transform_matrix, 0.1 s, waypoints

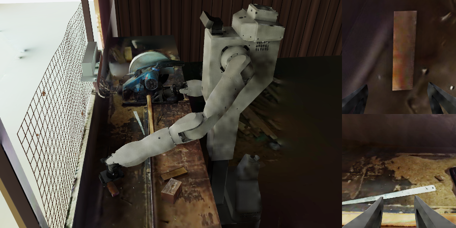R 445 -236 175, 93 0 -38, 0 -100 0, 37. L 712 438 95, 17 -34 -93, -88 -47 1, 72. Camera 515 1646 1337, -9 -82 -56, -99 10 0
right matrix: 0.376 0.003 0.927 0.445 0.001 -1.000 0.003 -0.236 0.927 0.000 -0.376 0.175; gripper: 0.037
left matrix: 0.437 -0.883 0.174 0.712 -0.816 -0.470 -0.337 0.438 0.380 0.005 -0.925 0.095; gripper: 0.072

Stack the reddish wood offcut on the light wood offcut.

right matrix: 0.376 0.004 0.927 0.445 0.000 -1.000 0.005 -0.235 0.927 -0.002 -0.376 0.175; gripper: 0.038
left matrix: 0.427 -0.887 0.176 0.711 -0.820 -0.462 -0.338 0.436 0.382 0.000 -0.924 0.091; gripper: 0.073
